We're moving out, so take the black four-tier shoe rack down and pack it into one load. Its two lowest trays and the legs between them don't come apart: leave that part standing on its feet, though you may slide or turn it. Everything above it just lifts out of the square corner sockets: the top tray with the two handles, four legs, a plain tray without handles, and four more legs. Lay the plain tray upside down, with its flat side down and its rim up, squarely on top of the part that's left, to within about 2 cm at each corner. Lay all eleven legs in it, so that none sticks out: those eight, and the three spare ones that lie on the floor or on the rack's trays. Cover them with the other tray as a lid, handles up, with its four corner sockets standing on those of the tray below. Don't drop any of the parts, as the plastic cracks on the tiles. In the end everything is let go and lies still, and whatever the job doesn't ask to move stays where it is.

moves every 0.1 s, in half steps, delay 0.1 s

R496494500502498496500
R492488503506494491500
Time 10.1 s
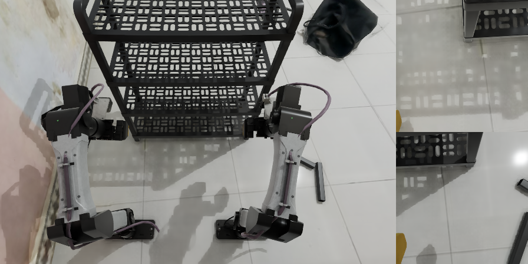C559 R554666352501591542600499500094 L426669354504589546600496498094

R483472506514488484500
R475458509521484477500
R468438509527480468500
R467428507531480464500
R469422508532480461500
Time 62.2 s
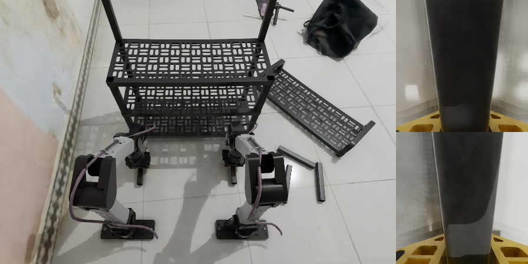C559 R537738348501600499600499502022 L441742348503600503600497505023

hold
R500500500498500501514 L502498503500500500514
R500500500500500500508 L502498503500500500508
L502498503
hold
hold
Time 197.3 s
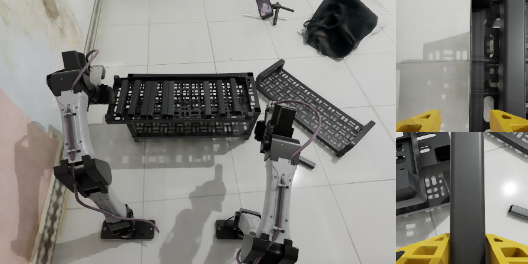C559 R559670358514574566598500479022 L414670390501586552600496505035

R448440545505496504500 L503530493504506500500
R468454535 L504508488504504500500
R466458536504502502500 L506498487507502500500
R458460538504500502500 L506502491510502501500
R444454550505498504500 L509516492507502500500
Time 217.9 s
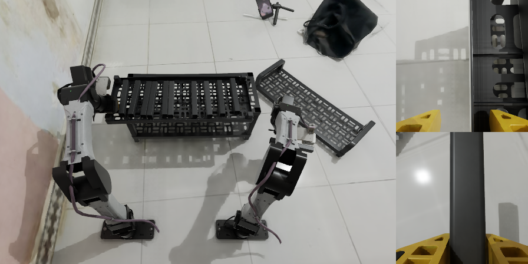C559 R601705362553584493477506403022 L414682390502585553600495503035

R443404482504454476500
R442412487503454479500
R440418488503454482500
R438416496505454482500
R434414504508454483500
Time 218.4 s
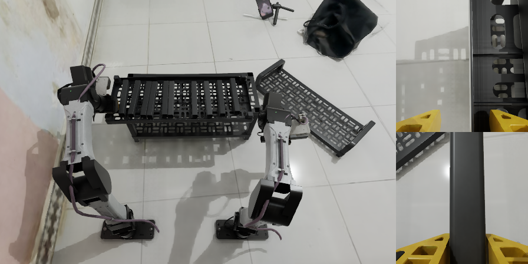C559 R585685361558579519511515402022 L414682390502585553600495503035

R430412516510454486500
R426406526516454488500
R422406533517454489500
R416414532515454490500
R420430534511458491500
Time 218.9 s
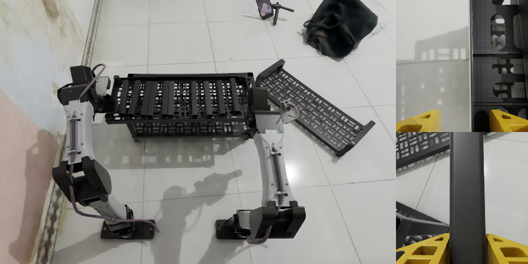C559 R566670365551574544544521413022 L414682390502585553600495503035

R426444533506462491500
R439456531505468492500
R439464534504470491500
R433468536504470491500
R431464537504472491500
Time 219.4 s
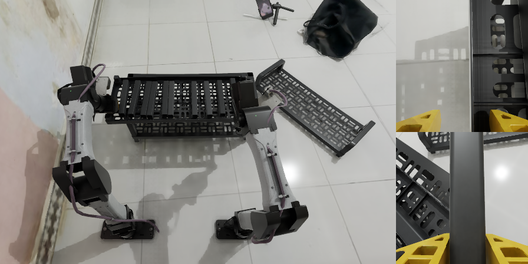C559 R549661370539571559567522429022 L414682390502585553600495503035

R428464536506472491500
R428464536506472491500
R425466536505472490500
R424468537505472490500
R421472536504472491500
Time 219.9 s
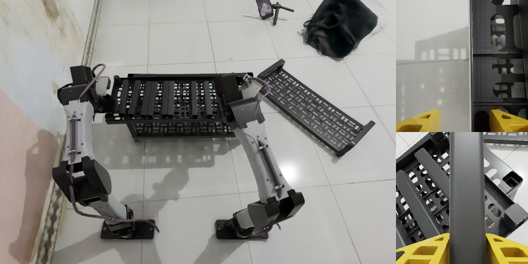C559 R533655376527569567581520446022 L414682390502585553600495503035

R421476536504470491500
R448482526505480492500
R447486524504480491500
R435482532505478492500
R418482538504474491500
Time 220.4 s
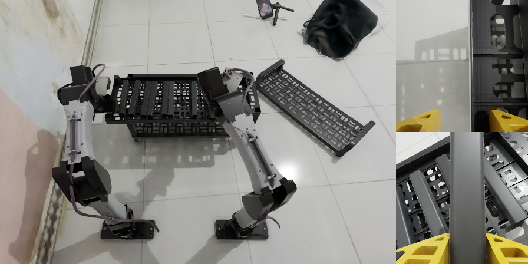C559 R519653380518568571591516462022 L414682390502585553600495503035

R440488529503482493500
R442496528502482492500
R437496531501478490500
R421498536501474487500
R442504528501480490500
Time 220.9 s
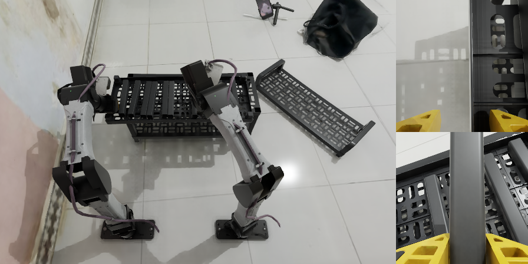C559 R504652386509568573597512477022 L414682390502585553600495503035

R443512527498480489500
R440510533500478488500
R426514540499476487500
R424534541496474486500
R427544542496474486500
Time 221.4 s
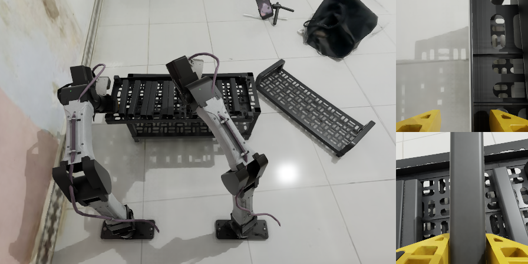C559 R491656391501570571600505493022 L414682390502585553600495503035

R451532531499482491500
R468534520503488493500
R482542509502492496500
R495554496501496494500
R502544489
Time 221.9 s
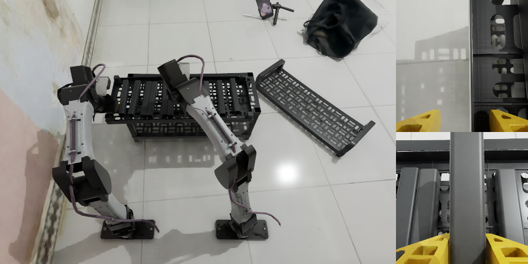C559 R483669396498573568600499504022 L414682390502585553600495503035

R506528491507500500500
R506522494508502502500
R507518496
R506536498
R506548501
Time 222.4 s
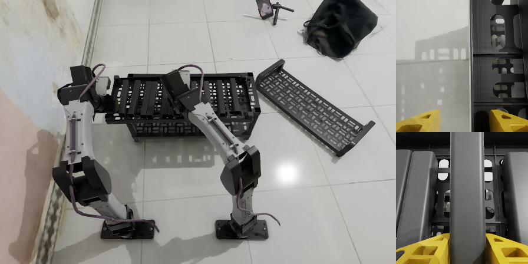C559 R483674396495570571600501506022 L414682390502585553600495503035

R508552502497504495500
R509548499495504496500
R507554500494504494500
R506554498491502494500
R506552498490502492500
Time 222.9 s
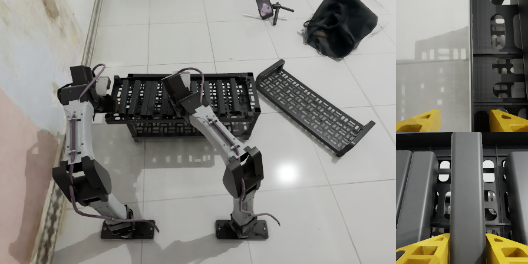C559 R482675396494568573600503506022 L414682390502585553600495503035

R503554498490502492500
R503552498490502492500
R505540504490504492500
R506526510489506490500
R505524511490506492500
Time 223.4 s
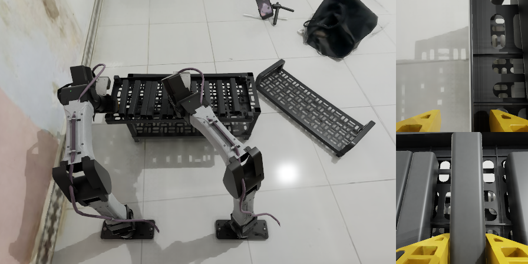C559 R483675396494568573600502506022 L414682390502585553600495503035

R504524514494506494500
R503516512499506498500
R503514512501506497500
R503514512499506498500
R503514512499506498500
R503514512501506497500
R503512512501506497500
R503514512499506498500
R503514512499506498500
R503514512501506497500
R503512512501506497500
R503514512499506498500
R503514512501506497514
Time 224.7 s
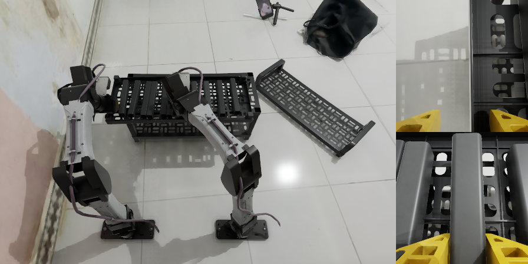C559 R483677396496571570600500506022 L414682390502585553600495503035

R503514512501506497508
R505512511501506497500
R505508511502506499500
R505508511502506499500
R505508511502506499500
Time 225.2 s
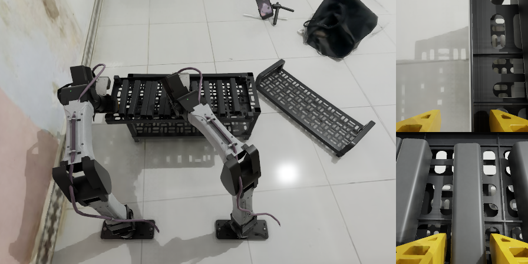C559 R483678396496571570600499506031 L414682390502585553600495503035

R505508511502506499500
R504494510502506499500
R503478508
R501458502
R500442496504506500500
R498432489504506500500
R498430485504506500500
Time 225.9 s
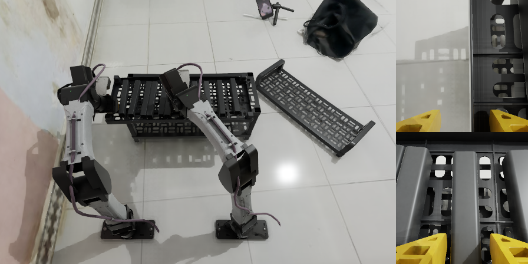C559 R483673395498573568600498505031 L414682390502585553600495503035

R514416481509502504500
R532402480513500509500
R562424482509500506500
R583438485506500506500
R584452487
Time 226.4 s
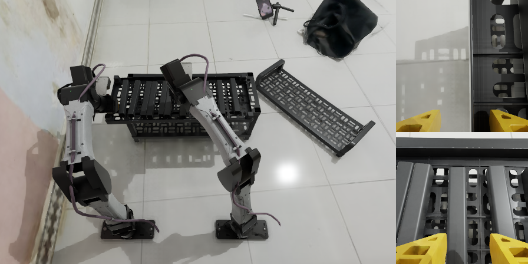C559 R488662393498572569600499504031 L414682390502585553600495503035

R583476490500500500500
R578494496
R584498501496498498500
R587494499497498499500
R585490496498498501500
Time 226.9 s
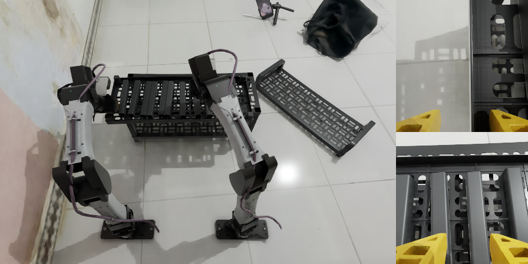C559 R506660394500573568600499501031 L414682390502585553600495503035

R584490494498498501500
R554488492
R554492492500496500500
R561494492
R581492493500496500500
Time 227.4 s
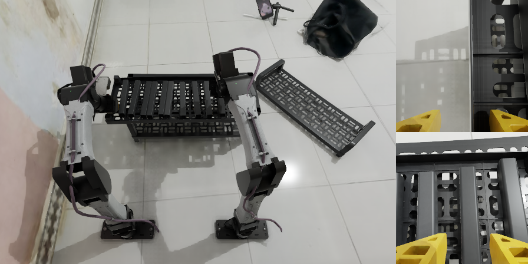C559 R521661395501576565600499499031 L414682390502585553600495503035

R557488492
R551492491498494501500
R556498488496492500500
R576504489496494500500
R576516492494492502500
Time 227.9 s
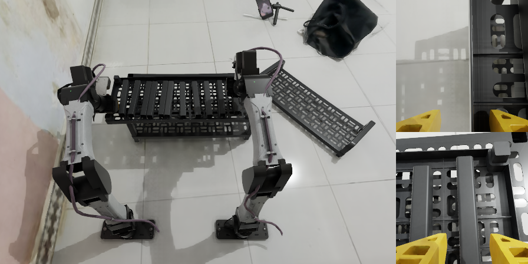C559 R537662396502578563600499498031 L414682390502585553600495503035

R567532493492488503500
R541534493492488503500
R520546494495488503500
R508550497498488504500
R504546491497492502500
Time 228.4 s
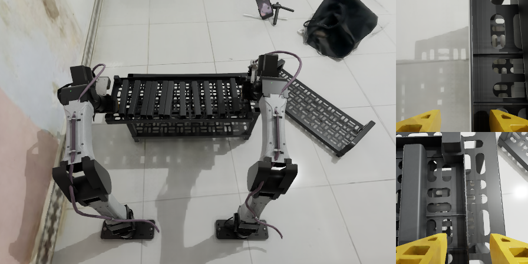C559 R549669396500580559600500500031 L414682390502585553600495503035

R499528487
R494514487506496501500
R493512485506496501500
R491510486
R492502488
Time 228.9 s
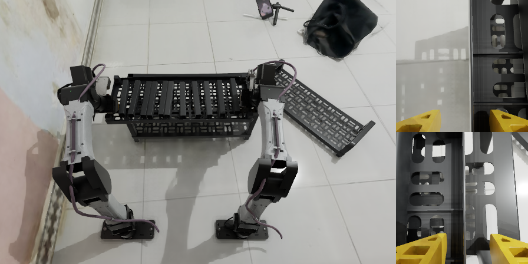C559 R550679396499582558600500502031 L414682390502585553600495503035

R492504488
R492510488
R492514488
R492514488
R492512488
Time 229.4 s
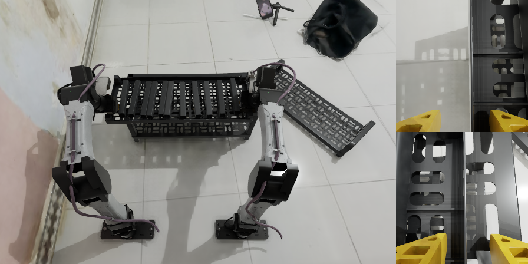C559 R550679396499580560600500502031 L414682390502585553600495503035

R492512488
R492512488
R493508493
R492502495498500501500
R493502497
R495502496
R497502495
R497502495
R497502495
R497502495
R497502495
R497502495
R497502495
R497502495
R496502498
R496502498
hold
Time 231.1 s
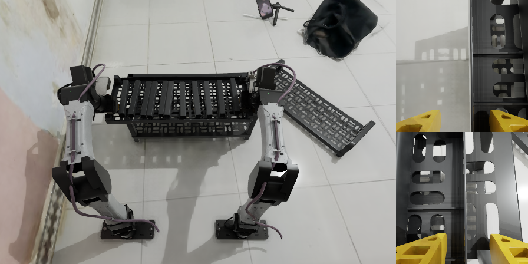C559 R550679396499580560600500502031 L414682390502585553600495503035

hold
R496502498499498498495 L500500500498500501495
R496502498499498498495 L500500500498500501495
R499502498500498500492 L499498498498500501492
R502502499500500500492 L497498499498498501492
R502502499499500498492 L496498500498498501492
R504502500499500498492 L493498500498498501492
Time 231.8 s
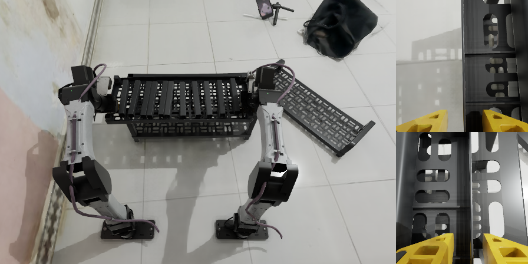C559 R549679395498580560600501503019 L416682390504585553600495502023

R504502500499500498492 L491498501499498503492
R507500500499500498494 L491498501501498502492
R507500500499502498495 L489498502501496502494
R507502503499500498495 L489498502499496503495
R504500502500500500495 L489500502499496503495
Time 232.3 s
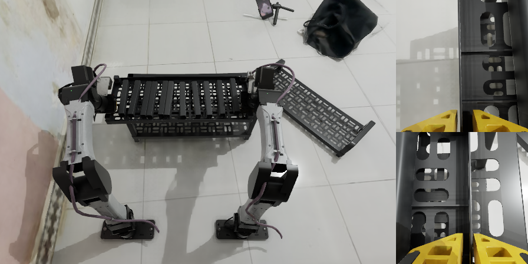C559 R549679395499580560600500502005 L416682390504585552600494501008

R502500503 L489498502501498502495
R502502503 L492500503
R502502503 L492500503
R502502503501500502506 L494500502
R505494508 L495488508503498501506
R509488514 L497478514504498502500
R515484519 L500476519
R520482528499500503500 L506474525
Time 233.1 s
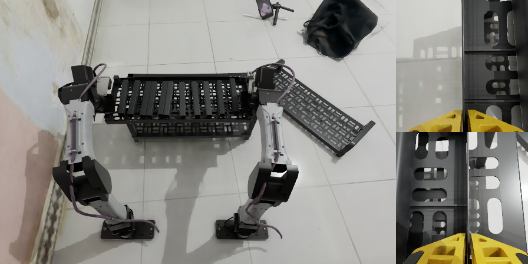C559 R549679394499581559600500502003 L415682390503586551600495502003

R526478538 L514470534504498502500
R533474545 L520466539506498501500
R539476551507498500500 L527468547508498502500
R543478556508498502500 L531470549511496502500
R543480556510498501500 L532472551511496502500
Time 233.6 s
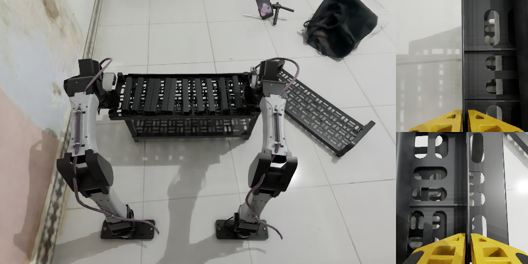C559 R553678399498583556600500503003 L419682394502587548600496502003

R543482556510498501500 L531474549511496502500
R536486548510498501500 L525478543511496502500
R531488545510496501500 L522480538512496500500
R524500534508498502500 L515496528507498500500
R519510530507498503500 L512508523
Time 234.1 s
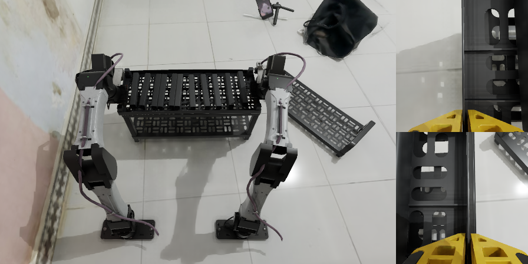C559 R559679406498583556600500503003 L425682400502587549600496503003

R516512525 L508512521504498500500
R516520521 L507516515
R512528516499498503500 L505516508
R512528511 L504516507
R513528509 L505516504
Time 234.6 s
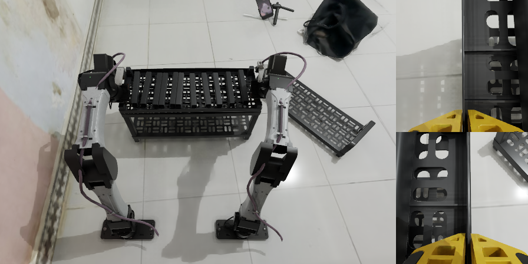C559 R559679407498581558600500503003 L426682402502586551600496503003

R513528509 L505516504
R513528509 L505516504
R513528509 L505516504
R511512510501500502500 L502508503
R508498509504500500500 L500500500501500497500
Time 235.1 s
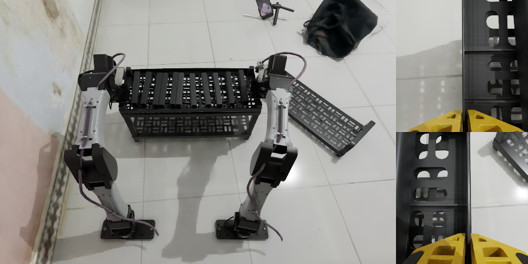C559 R559679407498581558600500503003 L426682402501585552600496503003

R508498509
R508498509
R508498509
R508498509
R508500509
R508498509
R508500509
R508500509
R508500509
R508500509
R508500509
R508500509
R508500509
R507500507
R509500506
R508500505
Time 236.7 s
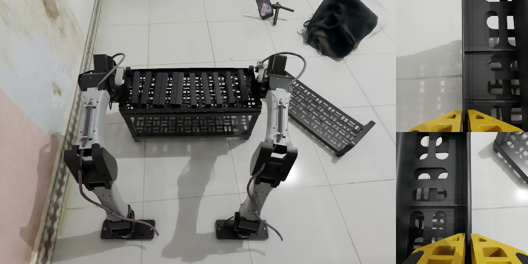C559 R559679408498581559600500503003 L426682402501585552600496503003

R508500505
R507500503
R507500503
R507500503
R507500503
R507500503
R507500503
R507500503
R507500503
R507500503500500500520 L503500501500500500520
R507500503500500500520 L503500501500500500520
R503500501500500500512 L500500500500500500512
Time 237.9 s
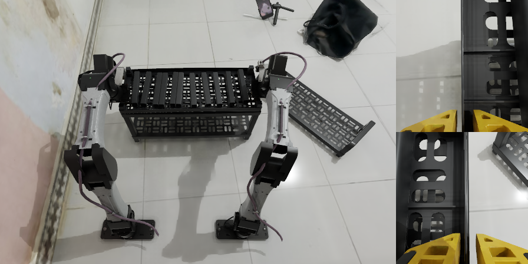C559 R560679408498580560600500503016 L426682402502585552600495503016

hold
R496502500
R494502499 L496500498
R496492500 L496486500502498503500
R496482500 L496472505
R497470499 L495460503
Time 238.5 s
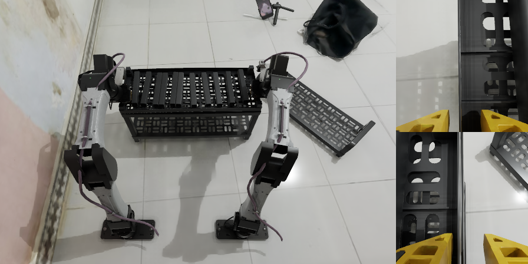C559 R561679409498580560600500503022 L426682402503585552600495503022

R497456499500498500500 L494448509
R504438495501500497500 L493430507508498505500
R509428492 L492418505509498504500
R534426486507504489500 L489406498517496504500
R557430478509506480500 L488402489522496505500
